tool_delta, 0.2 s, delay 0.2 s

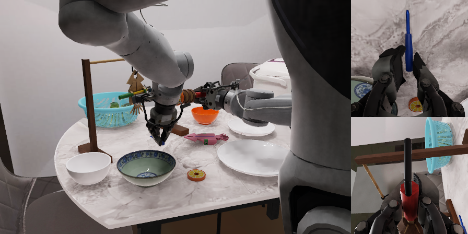R 67 242 967, -69 0 72, -7 99 -8, 7. L -46 349 813, -14 95 29, 84 -3 53, 10. Camera 407, 0 32 95, 100 0 0

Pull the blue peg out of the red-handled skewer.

R500500500500500500493 L492500520502499503490
